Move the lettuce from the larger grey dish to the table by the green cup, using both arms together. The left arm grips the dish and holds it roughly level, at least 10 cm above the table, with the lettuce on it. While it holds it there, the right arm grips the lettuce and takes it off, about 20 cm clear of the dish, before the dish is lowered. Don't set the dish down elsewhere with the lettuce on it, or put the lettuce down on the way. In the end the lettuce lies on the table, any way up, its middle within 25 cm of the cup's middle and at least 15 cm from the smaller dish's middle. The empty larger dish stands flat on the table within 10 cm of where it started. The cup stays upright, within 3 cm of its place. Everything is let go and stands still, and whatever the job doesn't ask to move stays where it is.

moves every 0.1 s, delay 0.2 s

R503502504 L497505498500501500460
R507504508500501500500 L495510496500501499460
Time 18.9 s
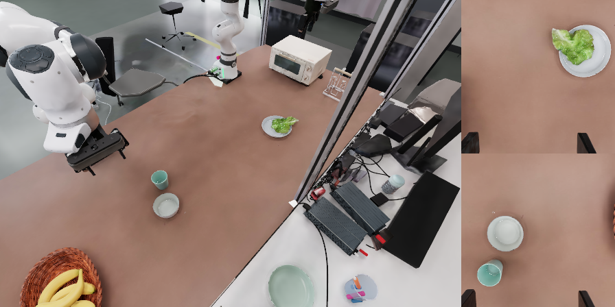C552 R412644344498600500427499432089e335592429 L594636540496600501433498425089e515592621

R514507518500502500500 L489520491501503497460
R517509524500503500500 L485525489502504496460
R519510527500503500500 L483529487502505495460
R519511525499503499500 L485529488501505495464
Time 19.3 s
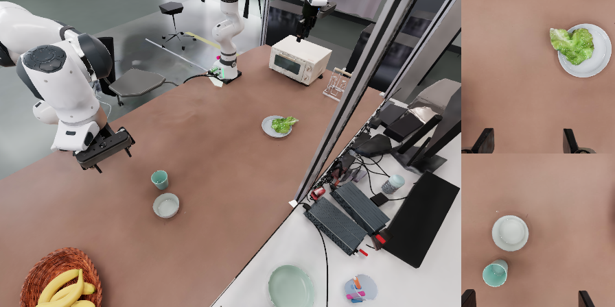C552 R416646348498600501426499433089e335592431 L591642538497600503431500428061e513591622

R519511524499504499500 L486529489501506495473
R518511525500504500500 L484529489502506495483
R518511525500503500500 L485529487502505495493
R520511524500503500500 L485529487502505495500
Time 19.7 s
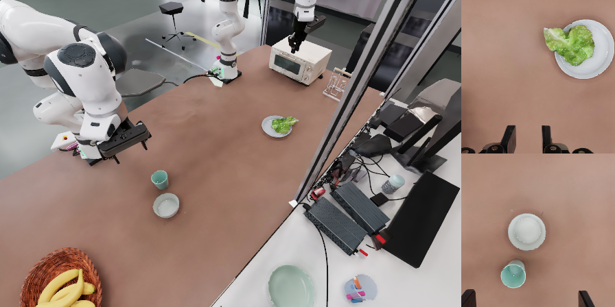C552 R424651359499600500422499437089e334591434 L584654532504600505425507434023e508590624

R520511525500503500500 L485528488501505495500
R519510526500503500500 L485528489501505495500
R519511525500503499500 L485528489501505495500
R519512525500504499500 L485528488502506495500
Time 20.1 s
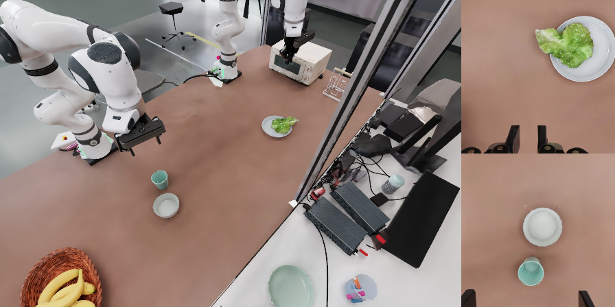C552 R432655370498600500420499440089e335591436 L578666527511599508421513441020e506590623

R519511525500504500500 L485528487502506495500
R520510525499503500500 L485529486502505495500
R521510524499503500500 L486529487501505495500
R520511523500503500500 L486528487501505495500
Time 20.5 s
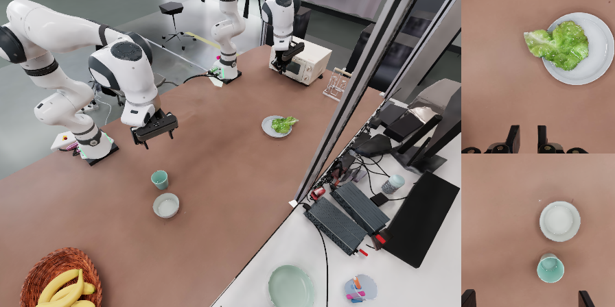C552 R440660381499600501417499444089e337591437 L571678522518598509417520448020e505590622

R519511524500503500500 L486528487502505495500
R520511524500503499500 L485528487502505495500
R520511525500503499500 L485529486502506495500
R520511525500504500500 L485528487501506495500
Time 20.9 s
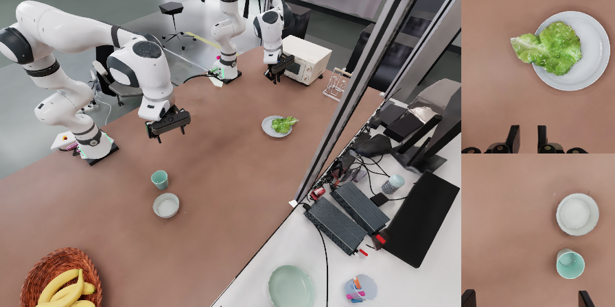C552 R448664391499600500415499448089e340592438 L565689516525596510415527456020e506591618

R520511524500504500500 L486528487501505495500
R521510525500503500500 L486528486501505495500
R520510524500503500500 L486529486502505495500
R520510524500503500500 L485528486502506495500
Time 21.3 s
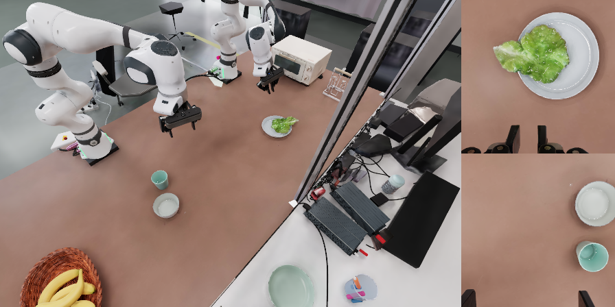C552 R456669402499600501412500452089e344593439 L558701511533594510413534464020e508593612

R521510524499503500500 L485528486501506495500
R520510523499503500500 L486527486501505495500
R520510524500504500500 L487528487502505495500
R520510523500504500500 L486529485502505495500
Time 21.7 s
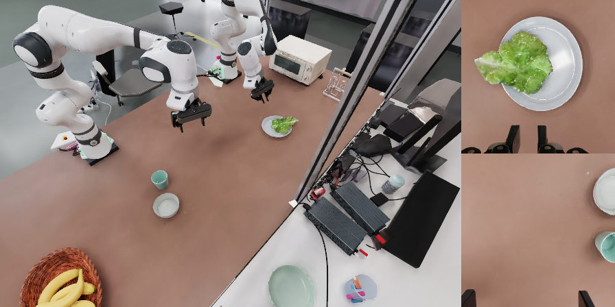C552 R464673413499600500410499456089e349595439 L552713506540591510413541473020e510597604

R521510524500503500500 L486529484501505495500
R521510525499503500500 L488529486501506495500
R521510524499503500500 L490530487501506495500
R520510522500503500500 L492529487501505496500
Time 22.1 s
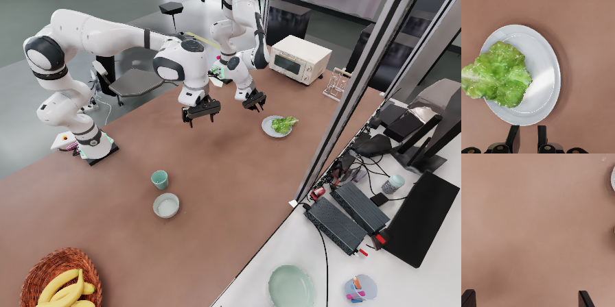C552 R472678424499600501408499460089e355598440 L546726500546588509414547481020e512602595

R512506513 L495518491501503497500
R510504510500502500500 L499514493
R510503511 L500513495500502498500
R512505515499501499500 L498519494500502498500
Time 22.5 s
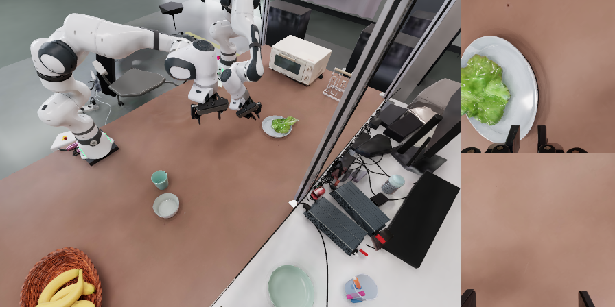C552 R479682431499600501407499464089e361602441 L542736496551586508415552487020e513608587

R509506511 L498517495500502498500
R507503506500502500500 L502510496
R505502505 L504506497
R506502506 L503507498
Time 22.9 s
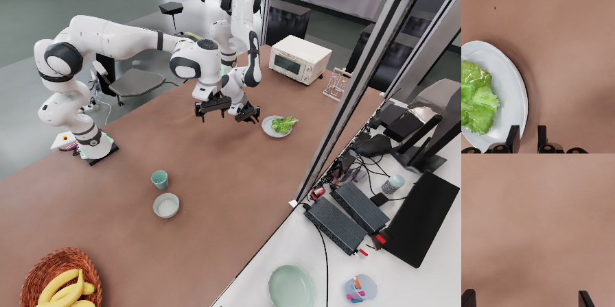C552 R483683436500600500406500465089e363603442 L542743495553584507416554490020e513611583

R505502506 L503508498
R504501505 L503507498
R504502505500501500500 L503507498
R504502504 L502506498
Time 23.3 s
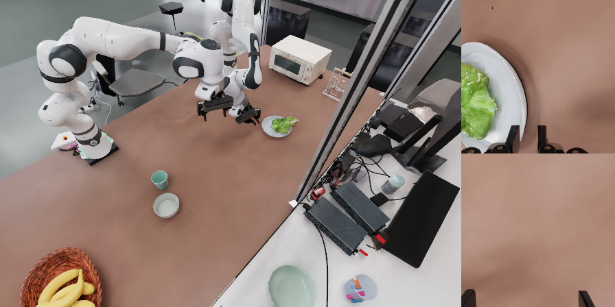C552 R485684439500600500406500466089e365605442 L543745495553584507416554490020e514613582

R503501502 L501503498
hold
hold
hold
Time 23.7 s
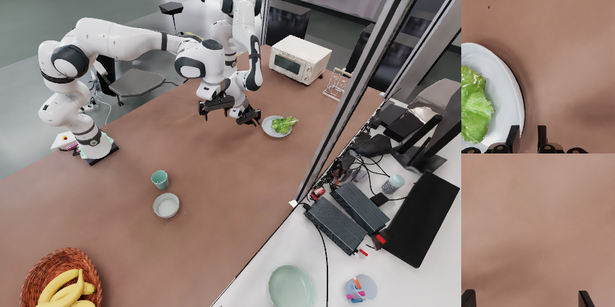C552 R486685440500600501406500467089e366605442 L544747494553584507416554490020e514614581

hold
L503501500
L505503501
L506504501
L505505501
L505504501
L504503500
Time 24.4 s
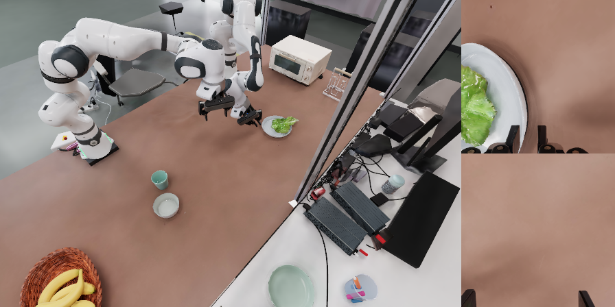C552 R486685440500600500406500467089e366605442 L545748495554584507416554490020e515614581

L505503500
L506504500
L505504501
L505505500
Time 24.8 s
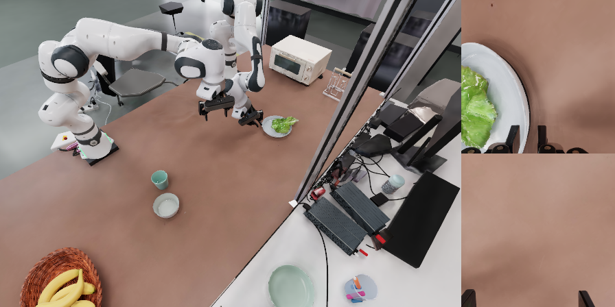C552 R486685440500600500406500467089e366606442 L547749495554584507416554490020e515615581

L505504500
L504504500
L504505500
L504505500
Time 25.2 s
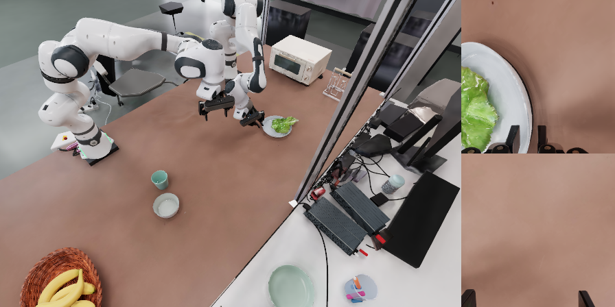C552 R486685440500600500406500467089e366606442 L549751495554584507416554490020e516616580

L504505500
L504505500
L504505500
L503505500
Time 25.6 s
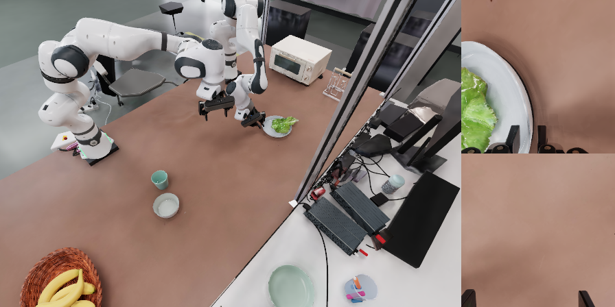C552 R486685440500600500406500467089e366606442 L551753496554584507416554490020e517617579

L503506500
L504506499
L504505499
L503505499
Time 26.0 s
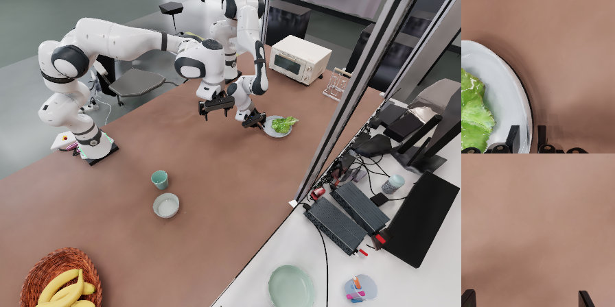C552 R486685440500600500406500467089e366606442 L552755496554584507416554490020e518618579

L502504500
L502504500
L503504500
L503504499
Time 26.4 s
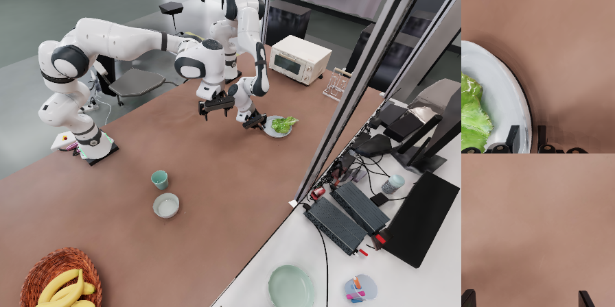C552 R486685440500600500406500467089e366606442 L553757496554584507416554490020e518619578

L503505499
L503505500
L500500500
hold
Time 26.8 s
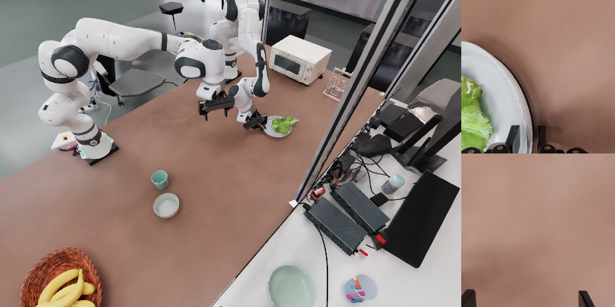C552 R486685440500600500406500467089e366606442 L554758496554584507417554490020e519619578

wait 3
L500500500500500500480
L500500500501500500480
L500500500501500500483
L500500500500500500493
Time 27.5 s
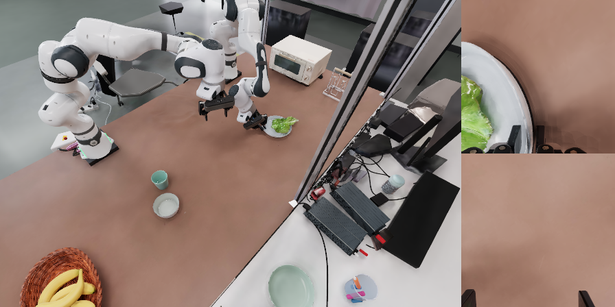C552 R486685440500600500406500467089e366606442 L554758496554584507416554490012e519619578

R501501502 L499495500500500500495
R502502503 L499491500500500500495
R505504505 L500480500500504500495
R507505507 L500473501500507499495
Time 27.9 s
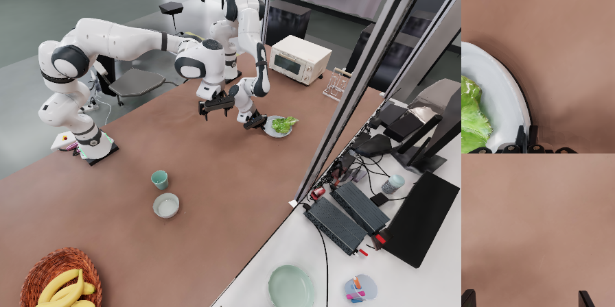C552 R486685440500600501406500467089e367606442 L554757495553584507416554490004e519619578

R508506508 L498471502500511499495
R508506508 L496475503500515500495
R508505507 L494479503500516500495
R508505508 L494479504500517500495
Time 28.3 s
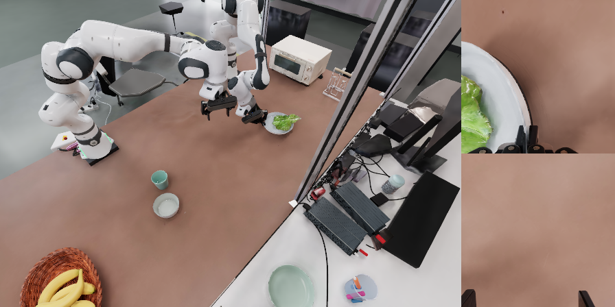C552 R488687443499600501406500467089e369608443 L553747495555584500416555501004e517612584

R507505508 L489479503500517500495
R507506508 L485480504500516500495
R508506508 L485483505500516500495
R508506508 L483486505500517500495
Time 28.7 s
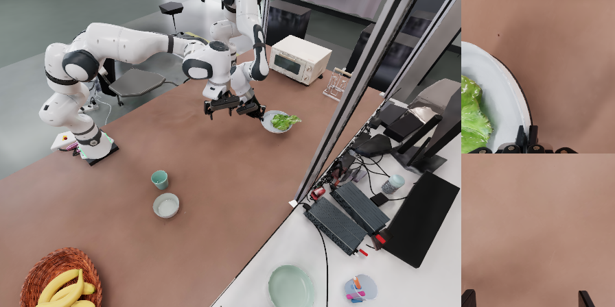C552 R491690447500600501406500467089e372610443 L549739495552584487419554522004e515605592

R508505508 L481489506499517500495
R507505507 L480490506500516500495
R507505508 L479492505500516500495
R507506508 L479494505500516500495
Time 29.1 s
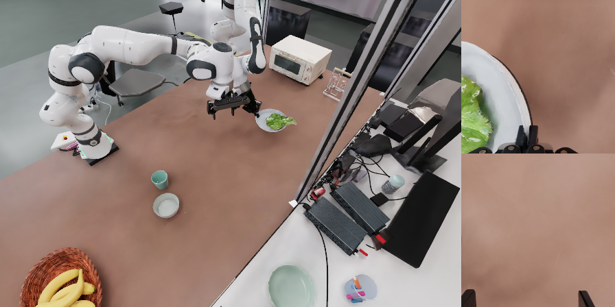C552 R494692450500600501406500467089e375613444 L542734497547584474426554541004e512600599

R508505508 L479495506499517500495
R508505508 L479495506499517500495
R507505508 L479493505499516499495
R507506508 L479494505500516499495
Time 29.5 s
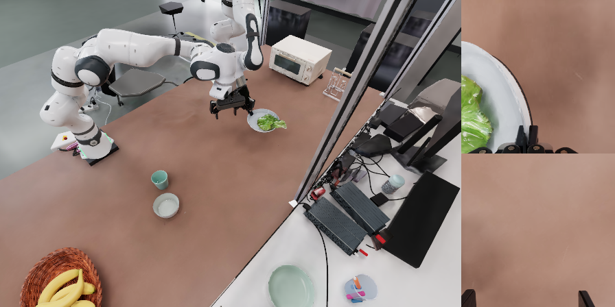C552 R497695453500600501406500467089e377616445 L532731499539584463439554558004e510597604

R507506508 L478494505500517500495
R508505508 L479494505500517500495
R508505508 L480495506500516500495
R507505508 L479495506500516500495
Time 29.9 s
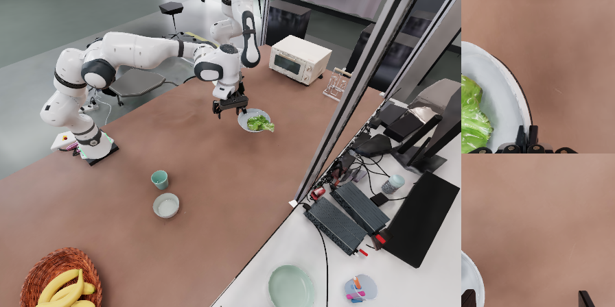C552 R500697456500600501406500467089e380619446 L522729500529584455455554571004e508595608

R507506508 L478494505499516500495
R507506508 L479494505499516500495
R507505507 L480495505500515500495
R506504506 L482495503500513500495
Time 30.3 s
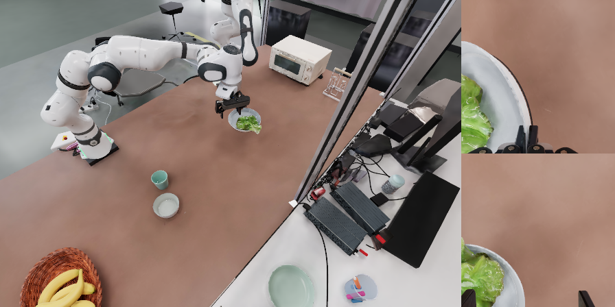C552 R503700460500600501406500467089e383623448 L513728502517584449473554580004e508594609

R505502505 L488496502500510500495
R504502505 L490496502499508500495
R504502504 L492496501499507500495
R504503504 L492497501499506500495
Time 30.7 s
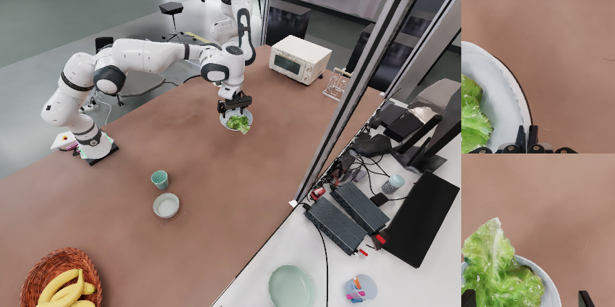C552 R505701462500600501406500467089e386627449 L506726504508584447488554583004e507594610

R503502503 L493497500500505500495
R502501503 L495499500500503500495
R503502503 L496499500500503500495
R504503504 L495499501500503500495
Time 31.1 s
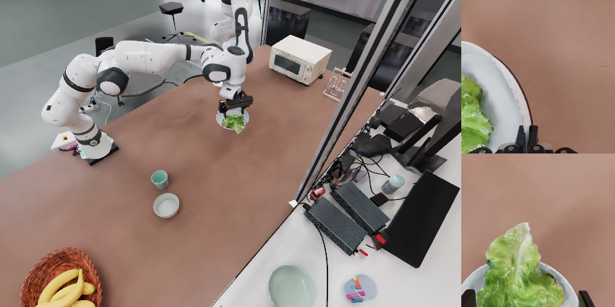C552 R506702463500600501406500467089e387629449 L503725505504584446495554584004e507594610

R504504504 L494498500
R502501502 L498498499
hold
hold
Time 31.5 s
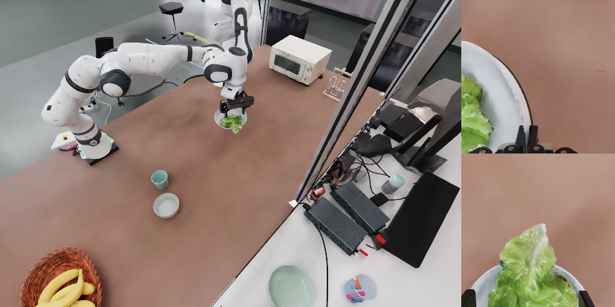C552 R508704465500600501406500467089e388632450 L501725505502584446497554584004e507594610

hold
hold
R501506499
R502512497
